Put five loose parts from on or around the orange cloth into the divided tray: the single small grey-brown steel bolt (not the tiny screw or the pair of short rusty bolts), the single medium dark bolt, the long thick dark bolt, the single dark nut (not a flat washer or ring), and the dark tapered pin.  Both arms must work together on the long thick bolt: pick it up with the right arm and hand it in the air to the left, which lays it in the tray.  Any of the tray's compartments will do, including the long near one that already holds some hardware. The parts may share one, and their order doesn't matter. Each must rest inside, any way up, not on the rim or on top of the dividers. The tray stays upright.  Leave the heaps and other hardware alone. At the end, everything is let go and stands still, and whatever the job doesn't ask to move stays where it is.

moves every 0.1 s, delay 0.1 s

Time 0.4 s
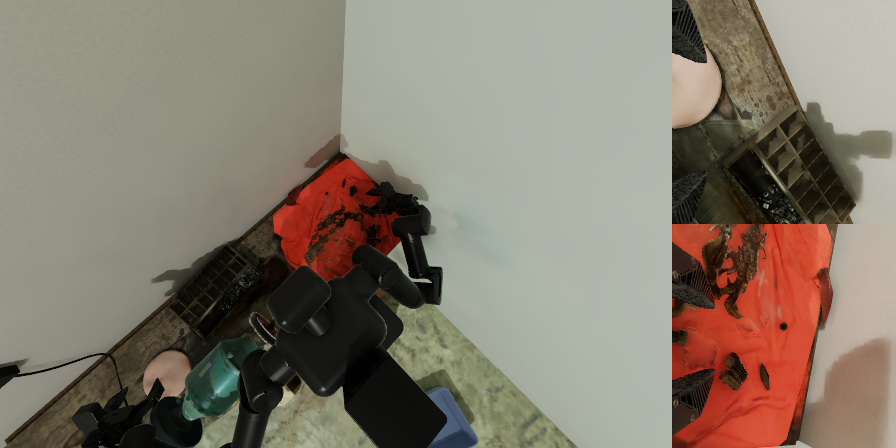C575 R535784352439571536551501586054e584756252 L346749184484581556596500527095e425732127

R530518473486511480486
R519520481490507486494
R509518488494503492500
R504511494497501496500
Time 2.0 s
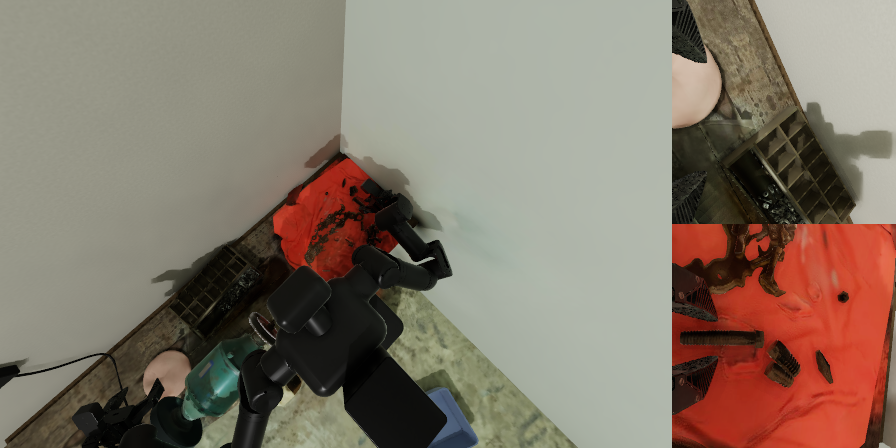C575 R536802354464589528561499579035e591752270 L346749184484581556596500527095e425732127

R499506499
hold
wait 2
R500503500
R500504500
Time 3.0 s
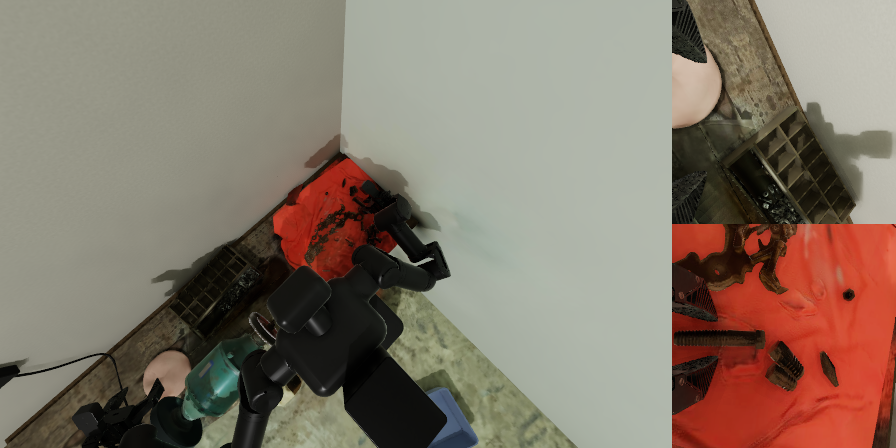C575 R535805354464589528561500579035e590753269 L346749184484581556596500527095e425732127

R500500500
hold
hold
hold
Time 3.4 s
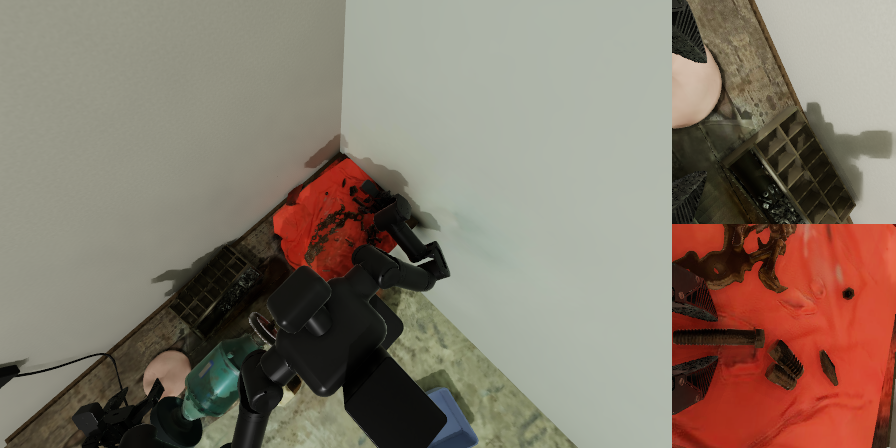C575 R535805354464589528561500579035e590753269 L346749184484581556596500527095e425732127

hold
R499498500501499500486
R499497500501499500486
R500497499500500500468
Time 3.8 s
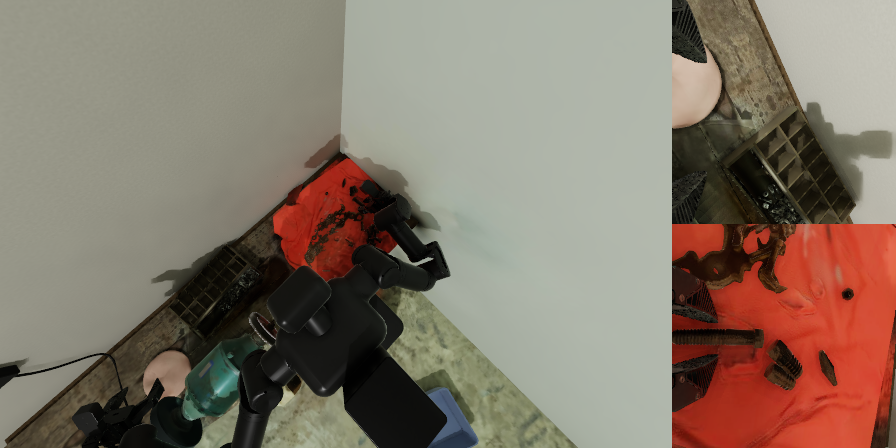C575 R535805355464589528561500579029e590753269 L346749184484581556596500527095e425732127

R501498500500500500475
R500499500500500500485
R500499500500500500487
R500499501500500500487
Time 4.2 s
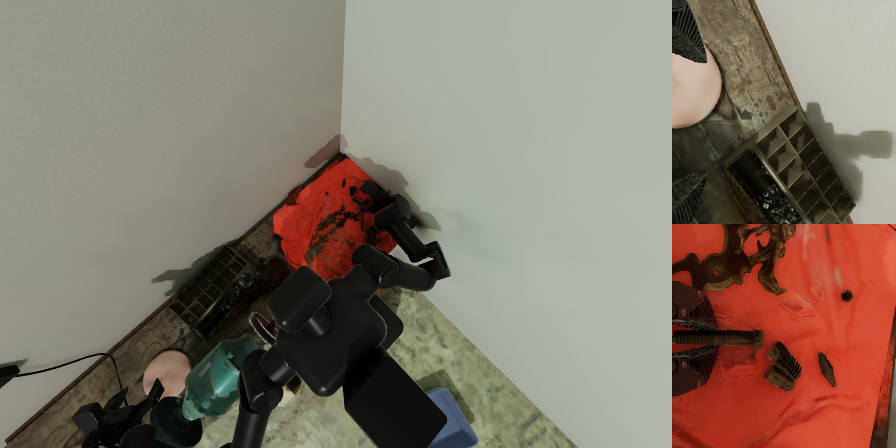C575 R535805354464589528561500579014e590753270 L346749184484581556596500527095e425732127

R500500501500500500487
R500500501
R501499500
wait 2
R500488500 L504501505500501498460
R500476500 L508502509500502497460
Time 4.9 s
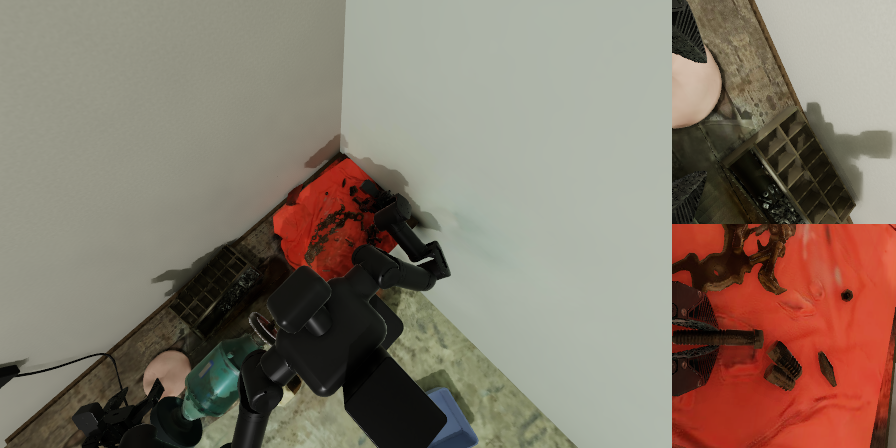C575 R535804354464589527561500579014e591752271 L347749184484581556596500527093e424731127

R493454504503492501490 L515504518500505494460
R487439505505484502490 L519506524500507492466e494483496
R476438500507477502490 L523508529500508490481e491479496
R465444492507474503490 L525509528498507489489
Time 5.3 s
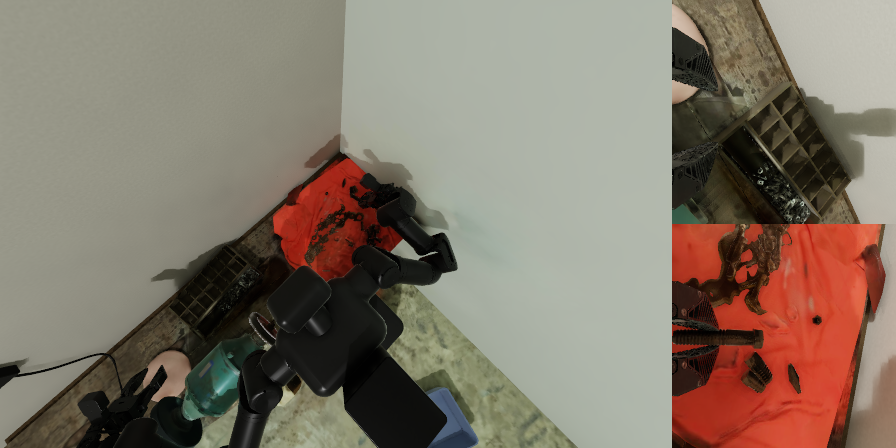C575 R530786354457587523548500588014e595747278 L353750193496581558598490519047e422728127

R452460482506471503490 L526509530499508489500
R444473478506469504490 L527508532500509489500
R438486472504467504490 L527508533500508489500e482485506
R437493470504467504490 L527508533499508489500e480483507
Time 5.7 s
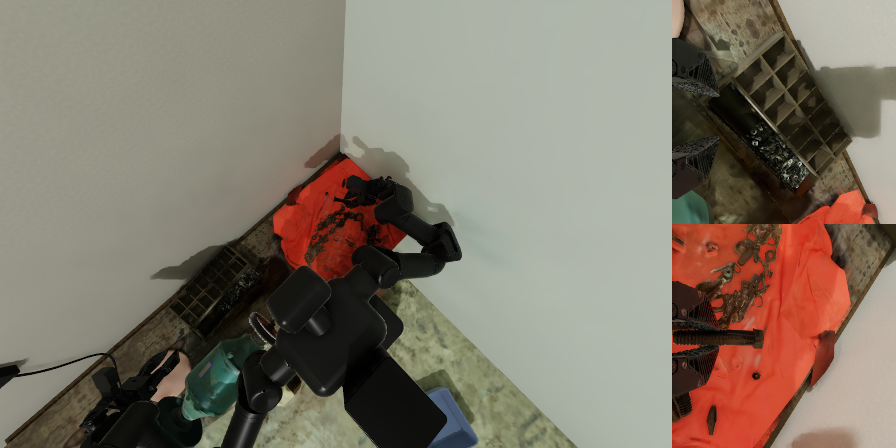C575 R510771346445583508507495600014e596741288 L364754205516580557596475509040e415723129

R437497467504466503490 L526508530498508489500
R439498467504466503490 L525509531499507488500
R441499465504466502490 L525508532500507488500
R442499464505468501490 L525507531500507489500
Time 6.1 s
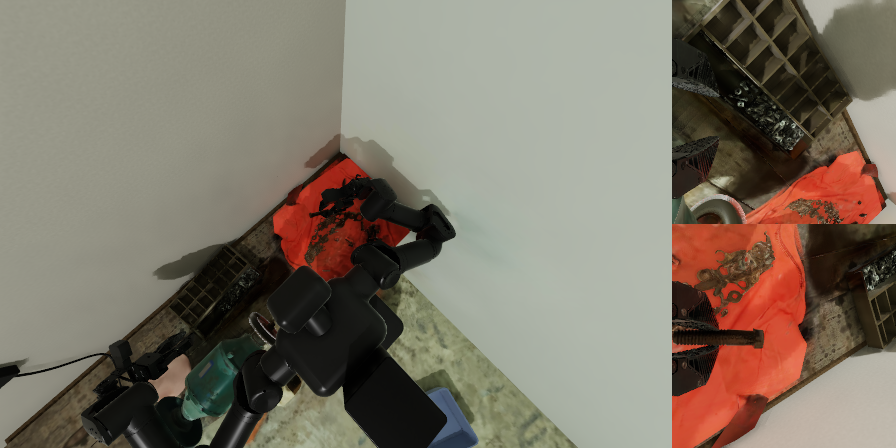C575 R485770331442580484460489591014e591737304 L375757219536576554591458498040e407718133

R444498462507469499490 L524507531500507489500
R447498461508470499490 L524507531499507489500e477477518
R447497460511472499490 L524507531499507489500e477472520
R440496453512471501490e415524537 L524509530499507488500
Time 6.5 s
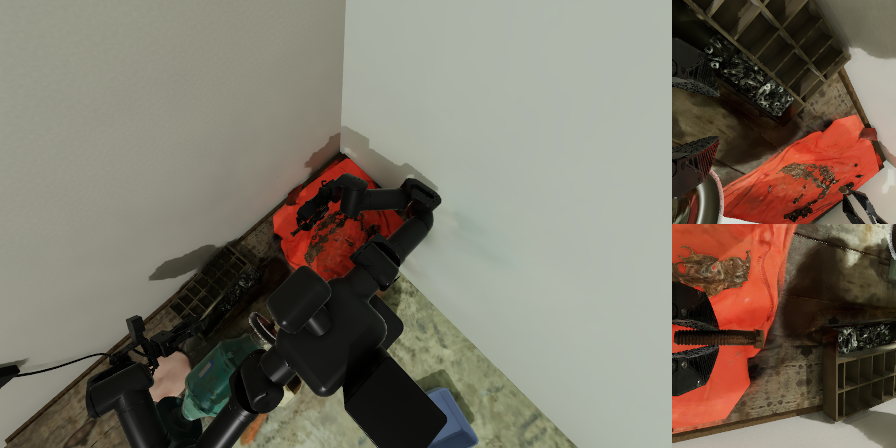C575 R465772316453582468428485568014e576728326 L387759232554568550582444489040e398711141

R432494441514470502490e400529532 L524511529499506488500
R430493434515471502490e391521525 L523511529498506488500
R435493432514475503490e393509515 L524512529498506488500
R443493438512480504490 L524513528498506489500
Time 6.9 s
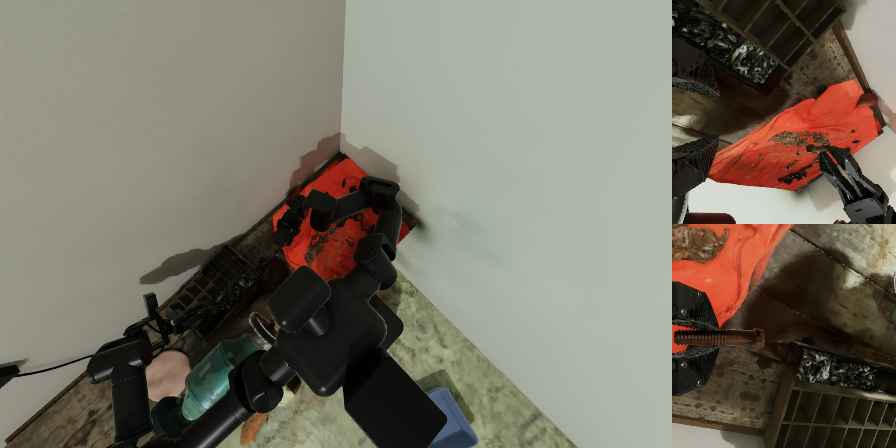C575 R443773297464588469410477538014e544736335 L397761246569557544569430481040e389699152

R449496445511485503490 L523512525498506489500
R451498445511488502490 L521511523498505490500
R461498455509491502490 L516509516498504493500
R470497465506493502490 L511507511499503495500
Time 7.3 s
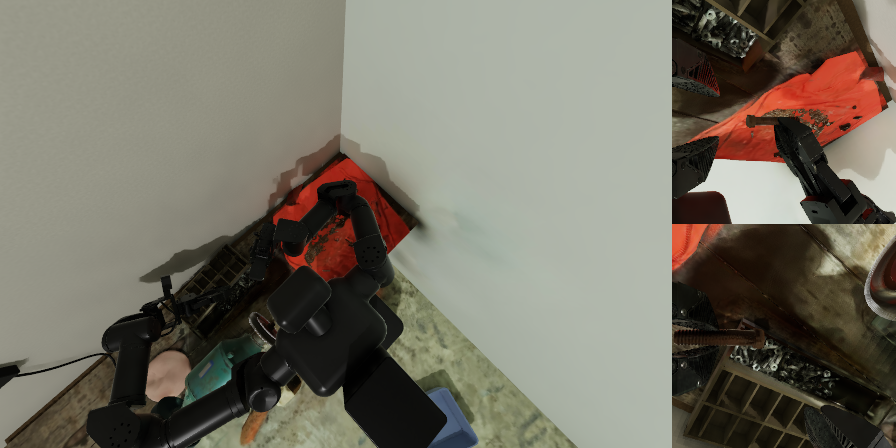C575 R424772276467591476406470517014e511734334 L406765256580547538557421477040e382693167

R483498483503497502490 L505503507500501497500
R494498494 L502502502
hold
hold
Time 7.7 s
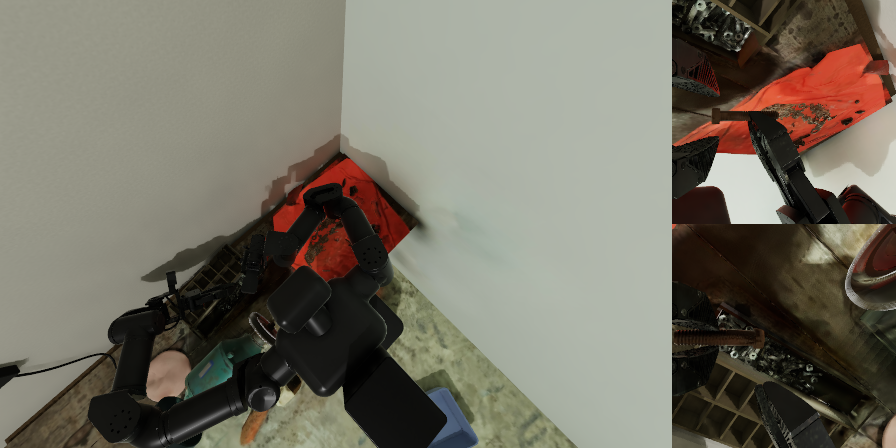C575 R418772270466591478406468512014e501732330 L408766259582544536554419477040e381693172

hold
L510505505
L521511509
L528515509
L528515509
L522511507
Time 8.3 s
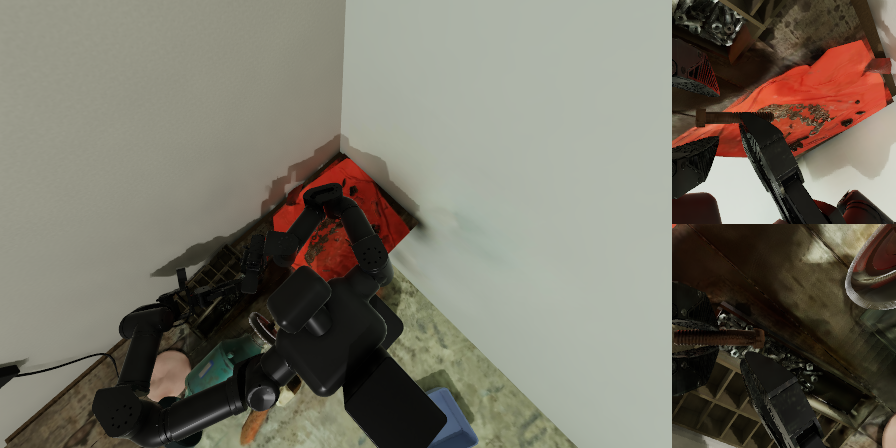C575 R418772270466591478406468512014e501732330 L416771262582544537554419477040e380694174

L515507504
L507503502500500500488
L503501500500500500488
L501500500500500500491
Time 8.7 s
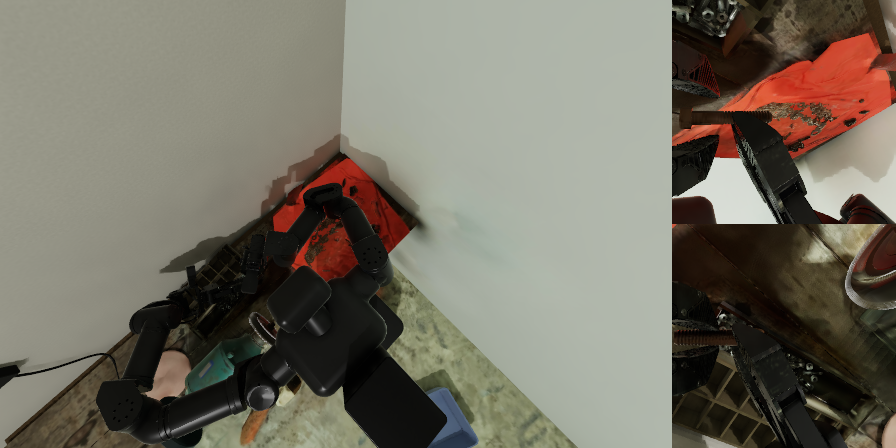C575 R418772270466591478406468512014e501732330 L421773264582544536554419477035e380695175

hold
hold
hold
hold
L500500500500500500471
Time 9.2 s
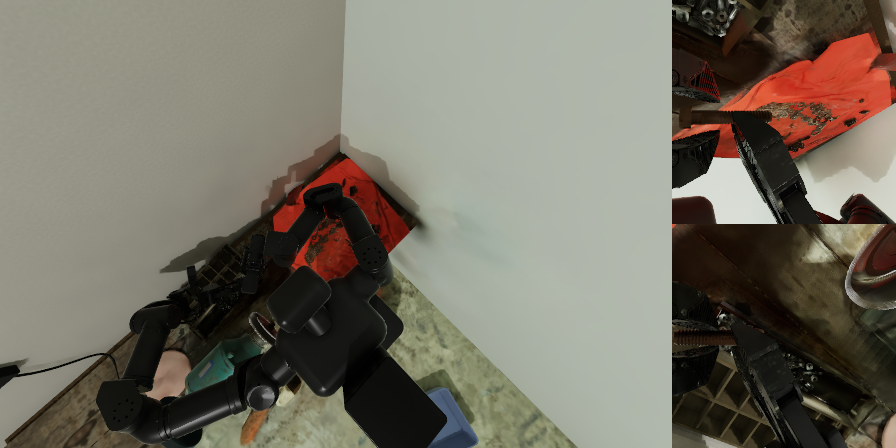C575 R418772270466591478406468512014e501732330 L421773264582544536554419477029e380695175

L500500500500500500471
L501499500500500500478
L501499500500500500478
L501499500500500500478
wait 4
L501499500500501500514
L501499500500501500508
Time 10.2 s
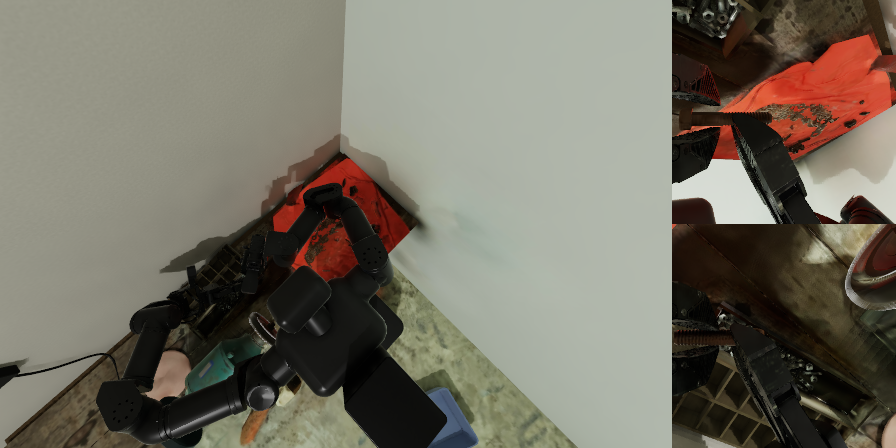C575 R418772270466591478406468512014e501732330 L421773264582545537554419477023e380695175

L500498502500500500505
L499498504
L499499503500500500471
L499499502500500500471
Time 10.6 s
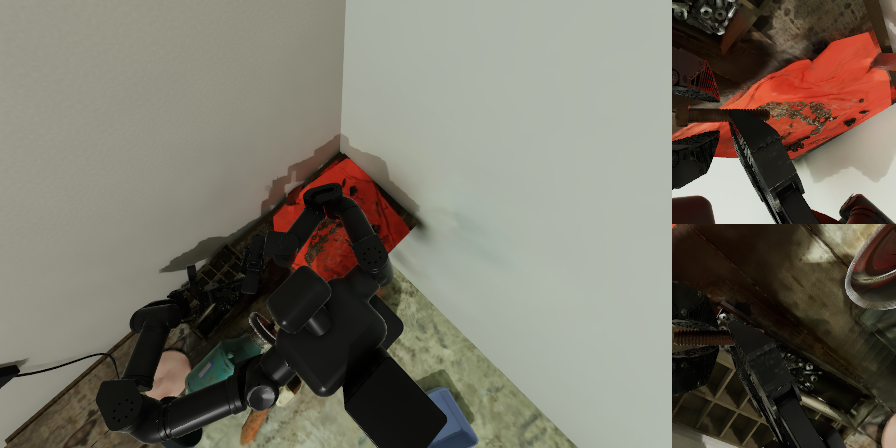C575 R418771270466591478406468512014e501732330 L421773265582545536554419477026e380695176

L500498502500501499479
L500498502500501499479
L501498501501500500479
L501498501
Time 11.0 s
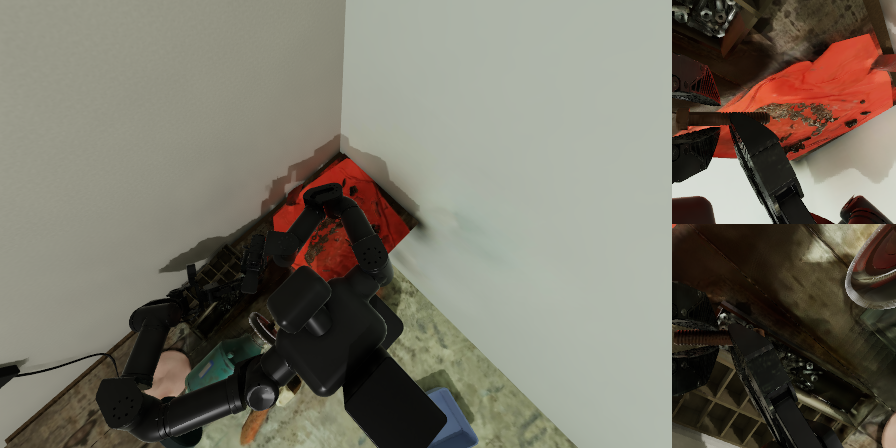C575 R418771270466591478406468512014e501732330 L421773265582545536554419478022e379695177

L501498501
L500498501
L500498501
L500498501
L500498501
L500498501
L501498501
R500501499500500499521 L501499501
R500501499500500499521 L500499501
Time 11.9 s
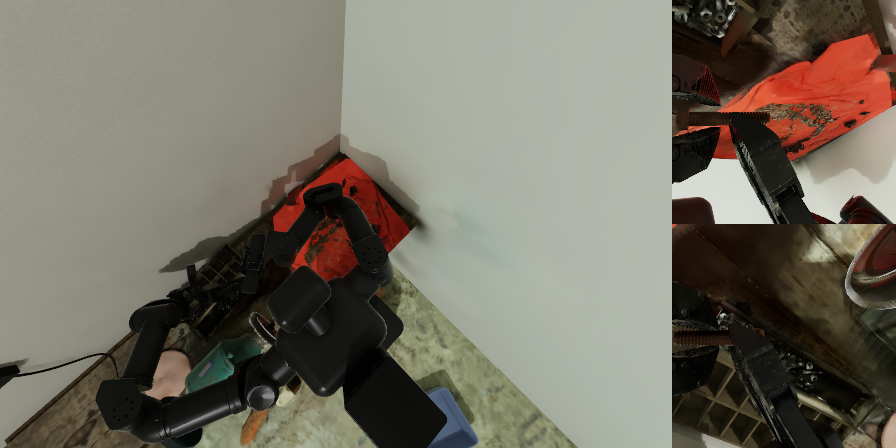C575 R418771270466591478406468512015e501732330 L421773265582545536554419477022e380695176

R500501499500500500518
R501501499500500500508 L498503499
L498503499
L498503499
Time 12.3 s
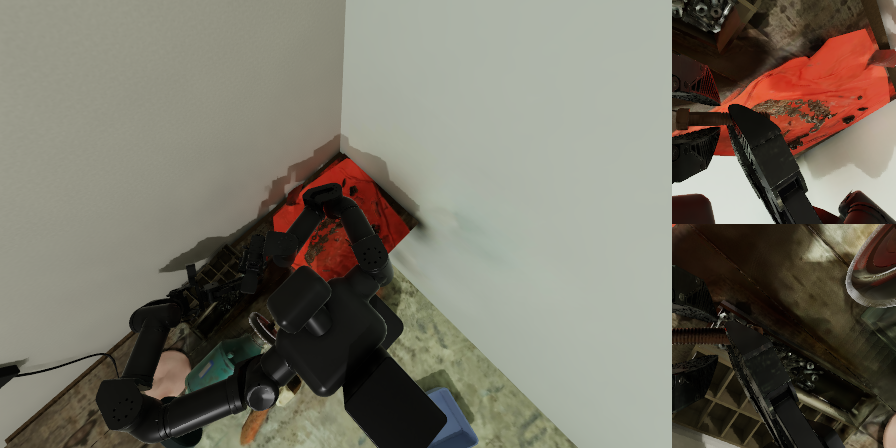C575 R418772270466591478406468512033e501732330 L421772265582544536553419476022e380695176

L498503499
L498503499
R506490503 L498503499
R511480508 L499503499
R523470523 L487503490498501505490
R535467535 L476502481497503510490
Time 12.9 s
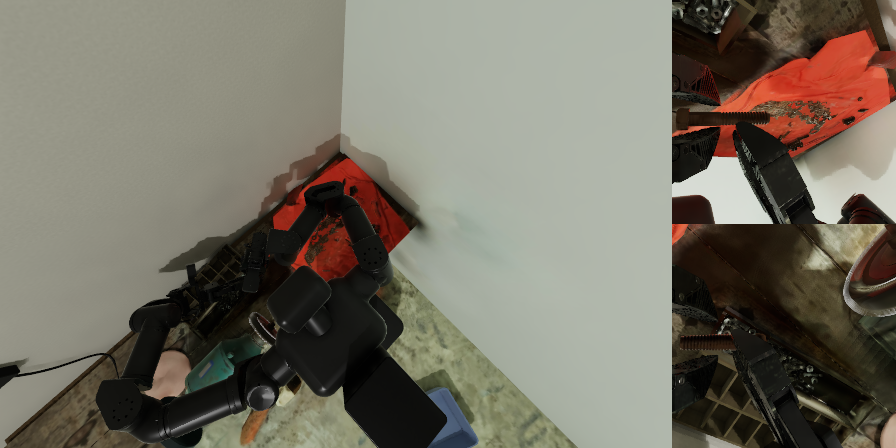C575 R422767272467592478406469511034e504730332 L420772264582545536555420477022e380694175

R533476536 L460499471497506522490
R527487531 L450499463497508532490
R516496516e525490510 L449498465501509537490
R505499507e510488506 L452501466504511537490
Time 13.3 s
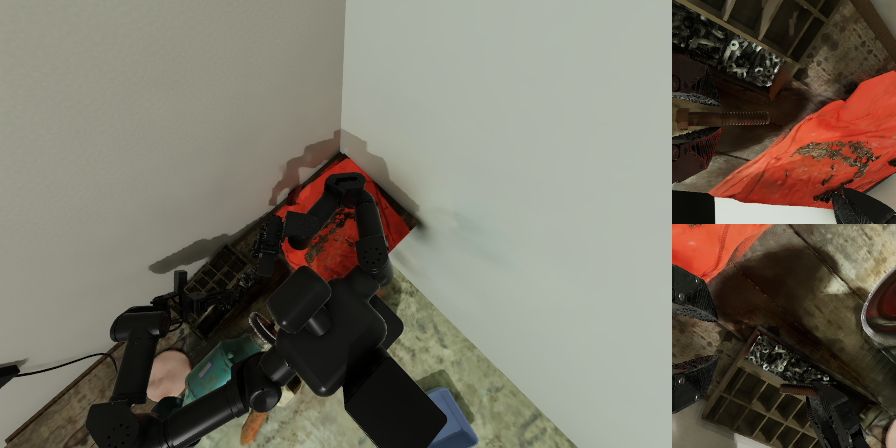C575 R433759283466591478406468511034e518727339 L403775250563574525578443474022e384692166

R500499503 L456513467508511535490
L465521471509510529490
L483517482507506518490
L490517489506504511490
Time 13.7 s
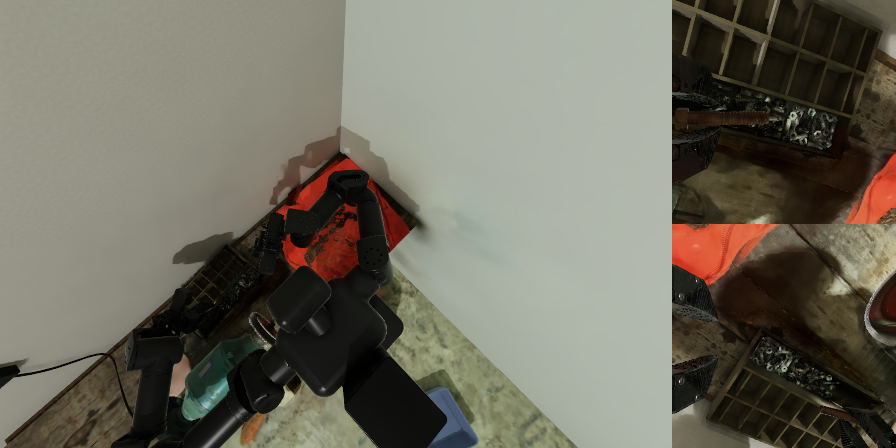C575 R434759284466591478406468512034e520724340 L384781237525593526590487459022e393705146

L487523487505504510490
Re501494502 L496517490502502504490
Re501494502 L504507496
hold
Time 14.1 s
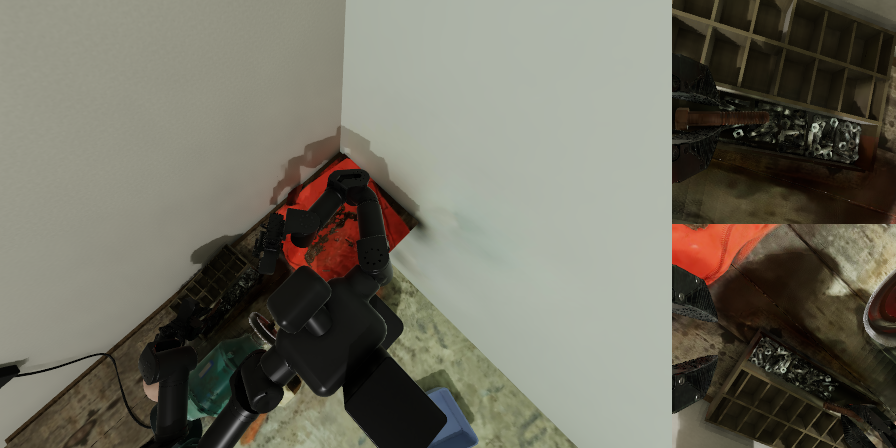C575 R434759284466591478406468512034e520723340 L380787233516594530589500455022e400717139

hold
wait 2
L501510500
L501520499
L502526497
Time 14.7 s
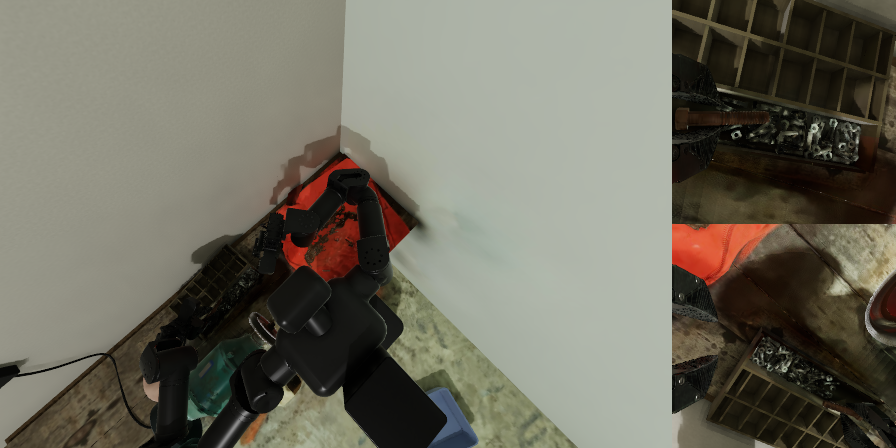C575 R434759284466591478406468512034e520723341 L380789234515594531589501455022e400717139

L501526497
L501520498
L501515498
L500507499
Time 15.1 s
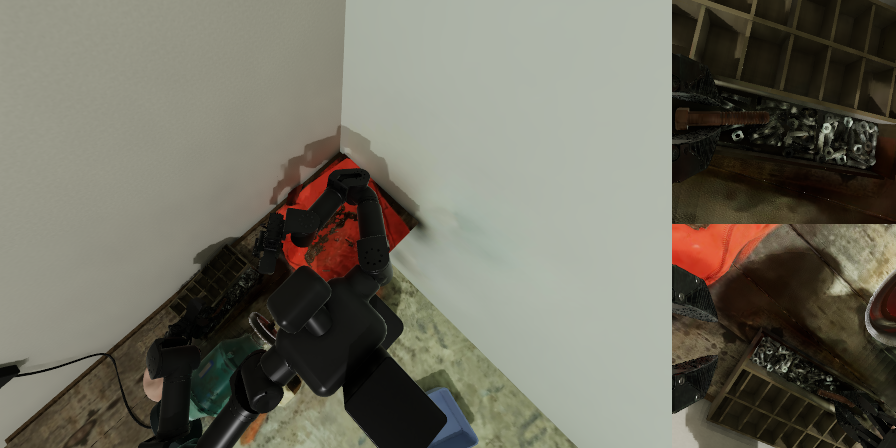C575 R434759284466591478406468512034e520723341 L380798234516594531589500455022e400717139

L500503499
hold
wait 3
R508500511501500498500 L499500500500500501514
R516500522503501497500 L500500500500500501508
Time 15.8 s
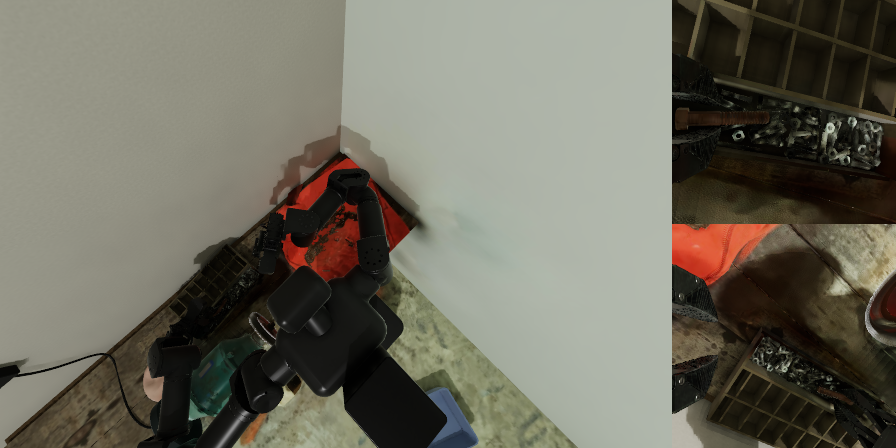C575 R435759285467592478406469511034e522722341 L380799233516594530589500455022e400717140

R526499541507504495500 L500487499500500500506
R535499552509505492500 L500475499
R538498560511506491500 L495454497501499500521
R539498561512507490500 L492438494502499500521
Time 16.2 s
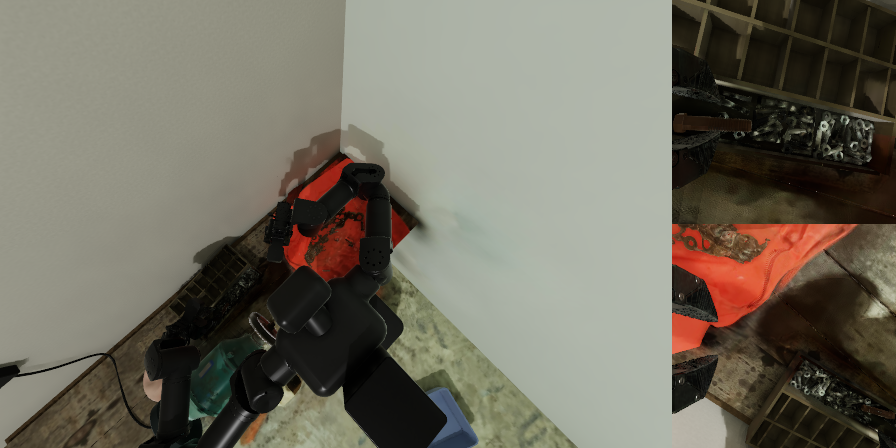C575 R447759301475596488404477512034e533716343 L380792233517594530589499455031e401717139

R539499561513507489500e535469501 L476439481504499501516
R539499560513507489500e532470499 L465448468504499500506
R541497561513507489500 L454470454504497499500
R541497560513507490500 L449485448504497500500
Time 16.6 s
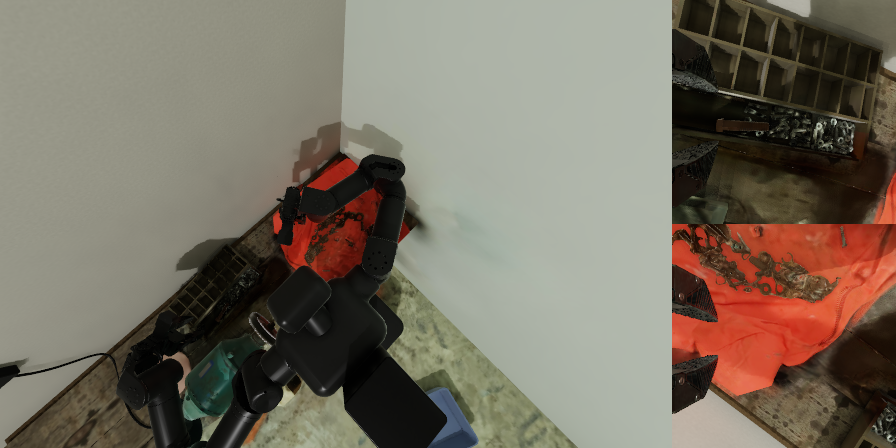C575 R463759324491599507402490517034e548707344 L371770223518593533589500454049e406720134

R543499558513506491500 L449496444503497498500
R544500556513505491500 L448499444502497498500e503493496
R547500555512504493500 L458501455501497499500e498488498
R547499553511503494500 L469501465
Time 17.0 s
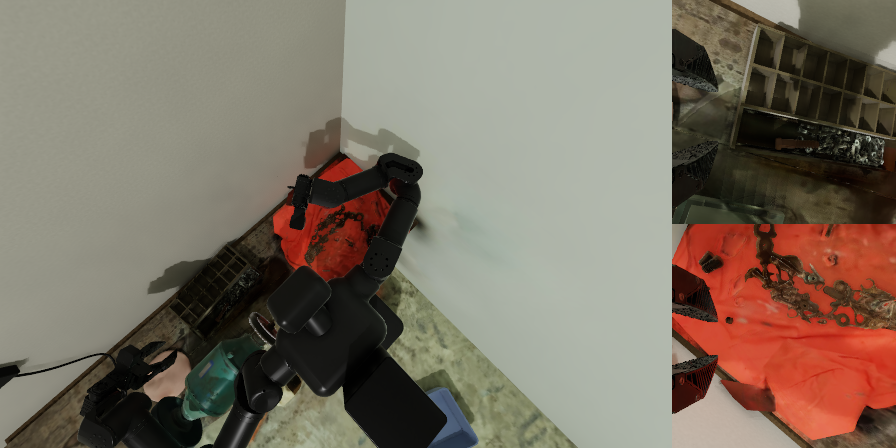C575 R480759347505596526402499522034e561703340 L351767202518591538589501455049e410721132

R549506552511503495500 L485501481
R547514550510501496500 L495500493
R546533542508500496500
R542546536508500497500 Le500490497
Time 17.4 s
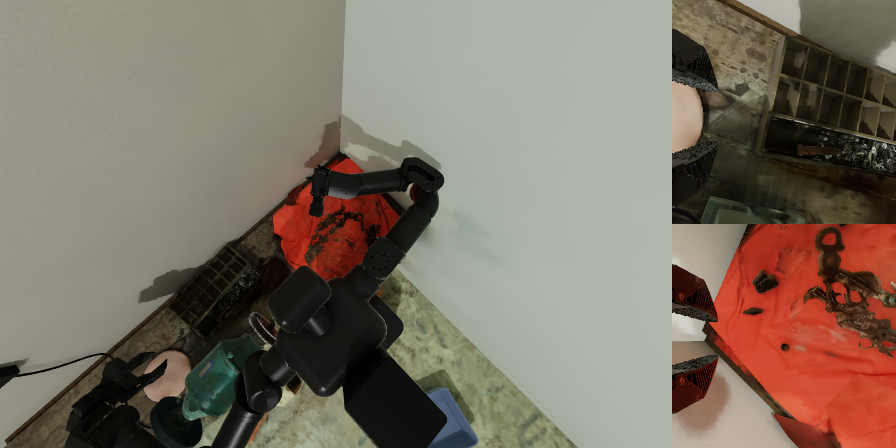C575 R497763367509591541402500522034e576702332 L345768195518591538590500456049e409719132

R537557526507499497500 Le500488497
R534561521506498498500 L501501498
R526552512503498498500 L501502499
R521540507
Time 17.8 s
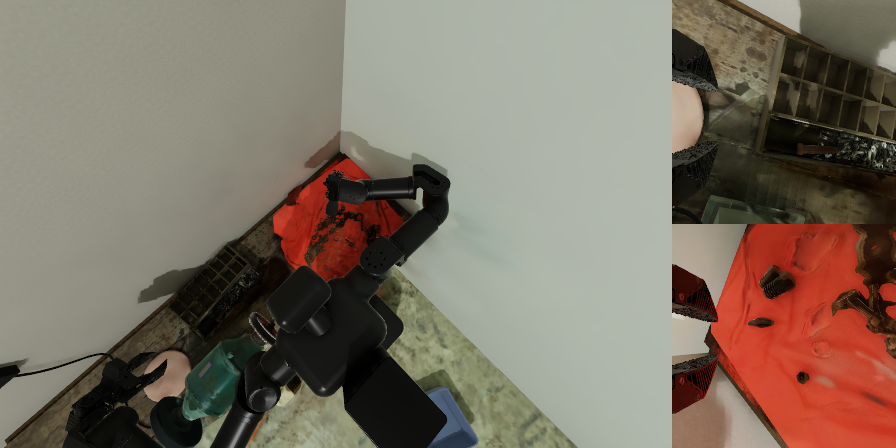C575 R509783379508585552402498518034e584703327 L345767195518591537590500456049e409716131

R510521504
R505508501
hold
hold
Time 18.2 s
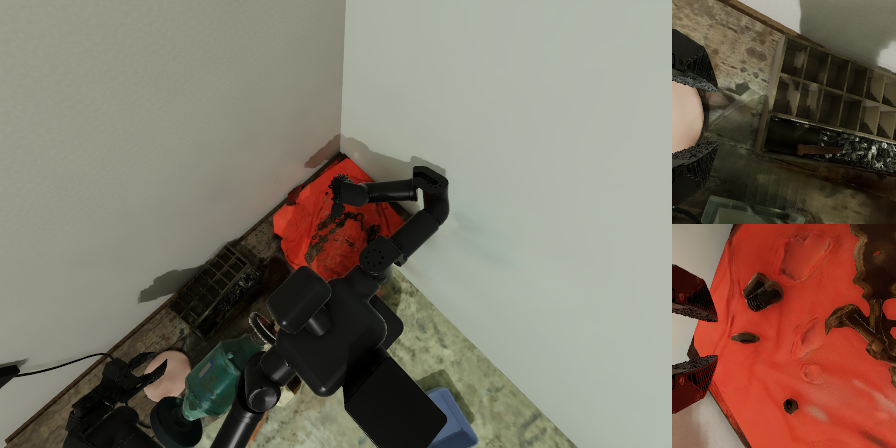C575 R513791380509585551402500518034e584704326 L345767195518591537590500456049e409716131

hold
R500512503499499500492
R500523504498499500492
R503529503498500499494
R502530503
R501523502
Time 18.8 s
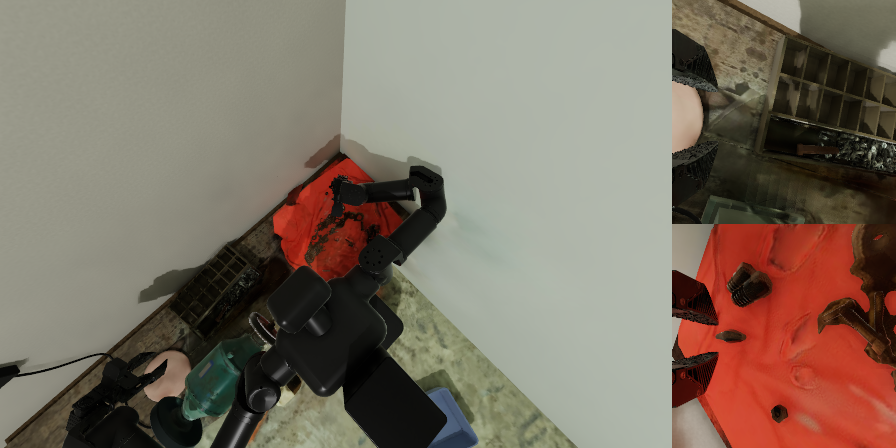C575 R513799382509586550402500518027e582706328 L345768195518591537590500456049e409716131

R501517501
R500508501
R501503500
hold
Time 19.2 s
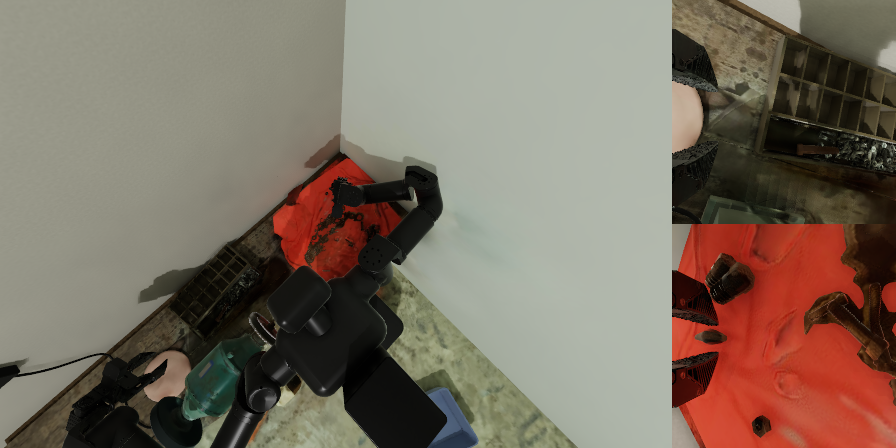C575 R513804382509586550402500518027e580708329 L345768195518591537590500456049e409716131

hold
R500500500499500500473
R500500500499500500473
R500499501500500500482
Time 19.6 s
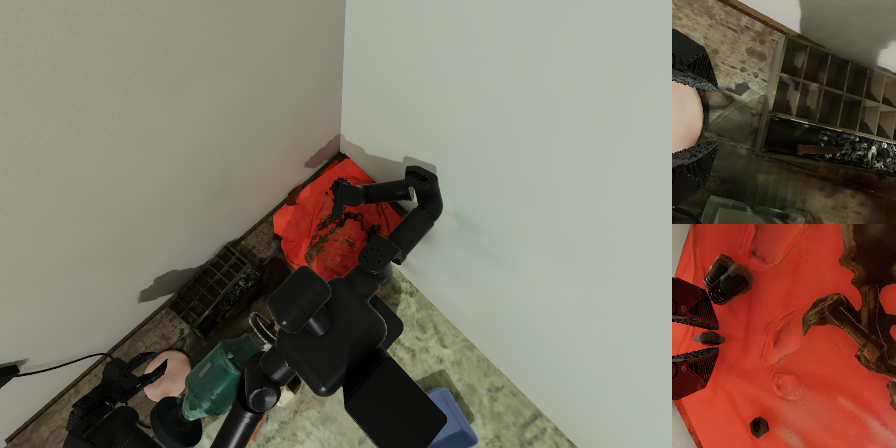C575 R514805382509587549402501517018e580708329 L345768195518591537590500456049e409716131

R500500501500500500485
R500500501500500500485
R501499501500500500485
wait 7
R499487501
R499474501
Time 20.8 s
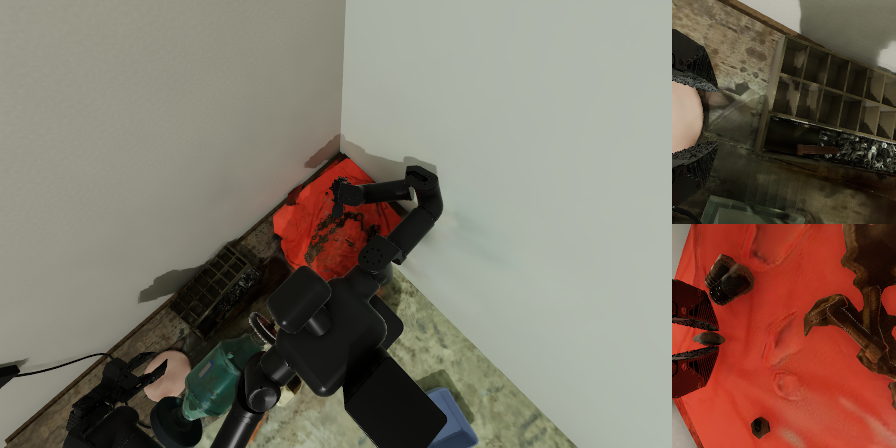C575 R514804382509587549402501517017e581707329 L345768195518591537590500456049e409716131

R488454493499499500490
R478443483497499499490
R459452470497497500490
R447469459496495500490
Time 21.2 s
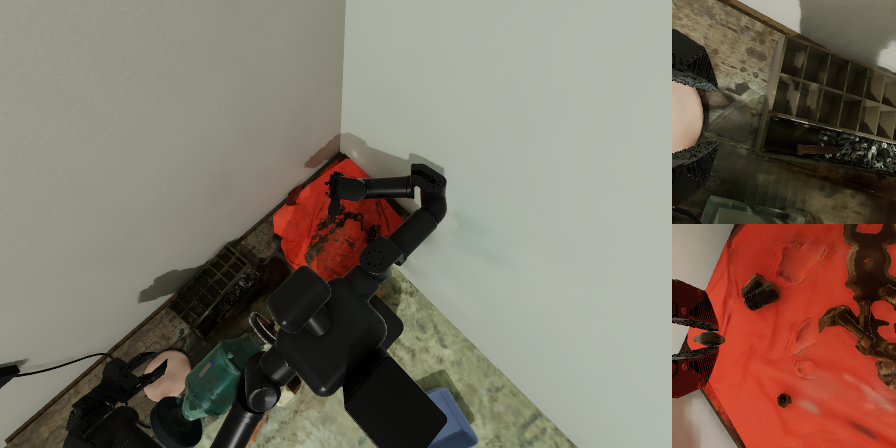C575 R510787377512588545402504518017e581705329 L345768195518591537590500456049e409716131

R440487448494492499490
R439494447495491499490
R440499444494489498490
R440500443494487499490e442524519
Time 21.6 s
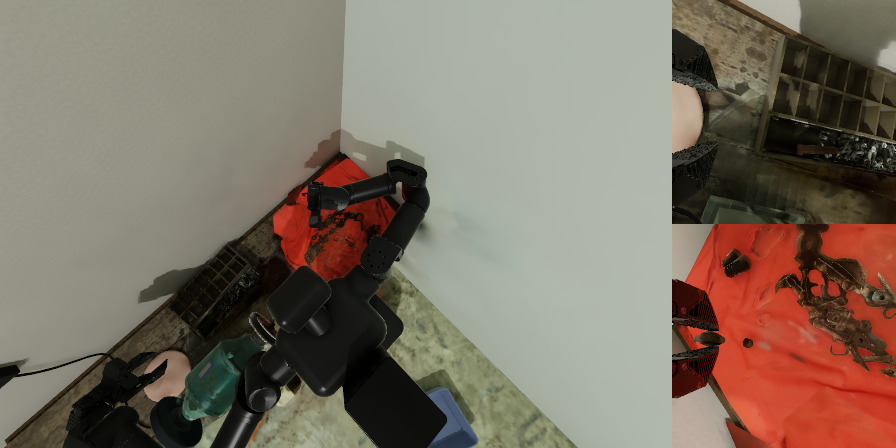C575 R489781358512591540401508510017e566709338 L345768195518591537590500456049e409716131

R441500443495486500490e442524514
R443503441495485500490
R445502442496483501490
R445501442496482502490
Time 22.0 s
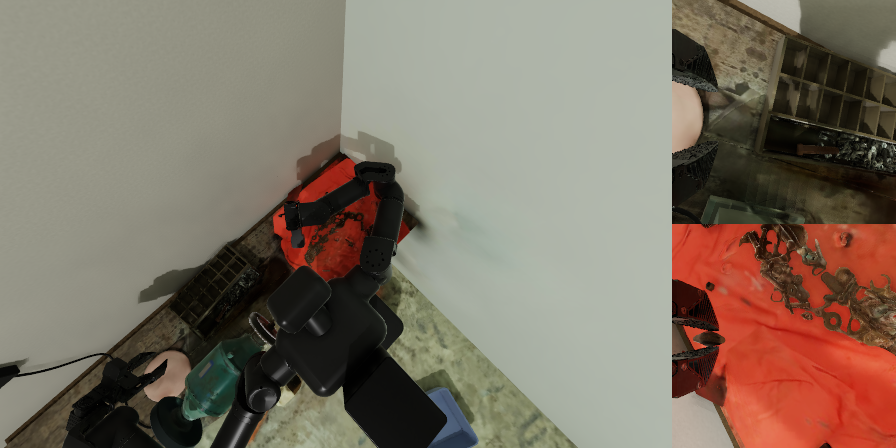C575 R466781336505594535401509490017e543716343 L345768195518591537590500456049e409716131

R447501442497481503490e442501498
R448501441497479503490e443496495
R450499442498478504490
R450499441498478506490
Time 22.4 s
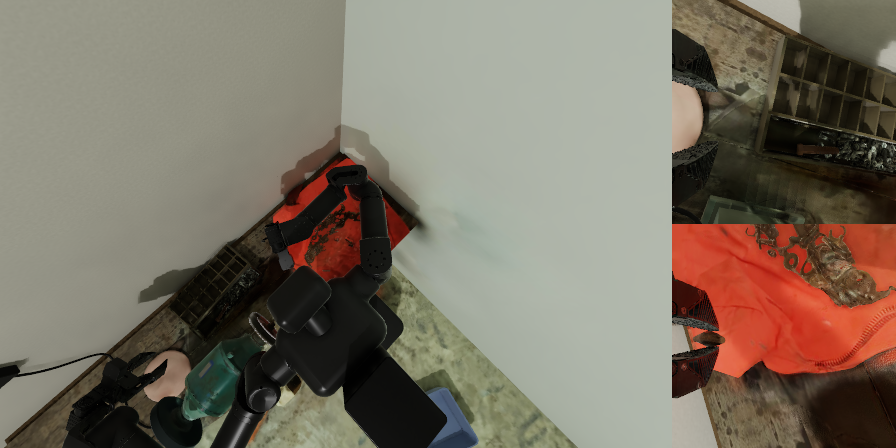C575 R445781313492595530407504464017e521718342 L345768195518591537590500456049e409716131

R452501439497478506490
R452501439497478506490e455492484
R453502439496479506490e456491482
R453502441497479507490
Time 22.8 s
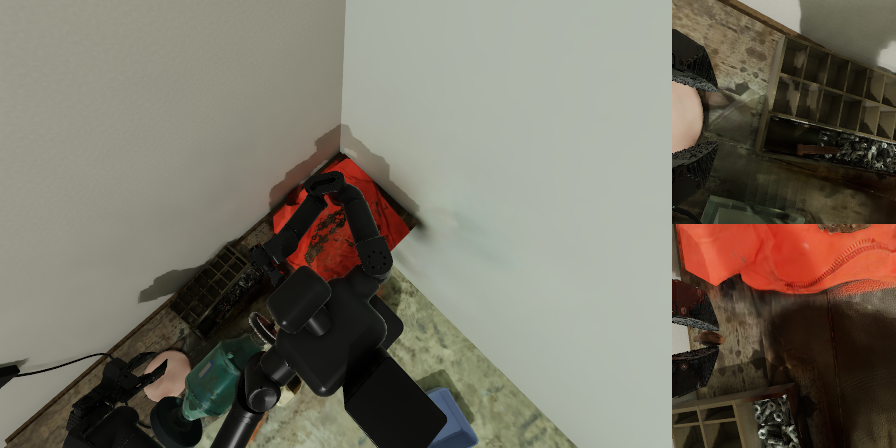C575 R425782289475595520423493437017e503718336 L345768195518591537590500456049e409716131

R457513445497482506490
R461524448497484505490
R479535468499490502490
R495541487500496501490
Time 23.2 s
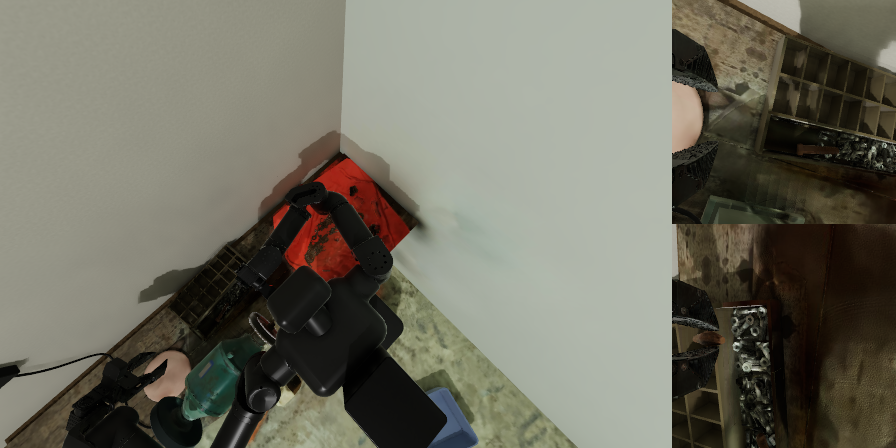C575 R408787269463593508441484421017e490719328 L345768195518591537590500456049e409716131

R502534496e503523494
R503524498e504520495
R502511497
R501504498
